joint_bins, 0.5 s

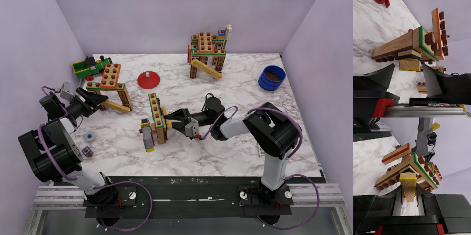R joints 38 112 46 64 -63 -56, 269 79 126, -20 98 -3, 59 14 80, 31. L joints 33 94 42 21 55 -31, 379 376 113, 86 -43 -30, -1 -59 81, 82. Camera -107 49 848, 48 -1 -88, -1 -100 0

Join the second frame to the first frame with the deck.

128 128 128 128 128 128 61 134 121 124 120 134 134 240
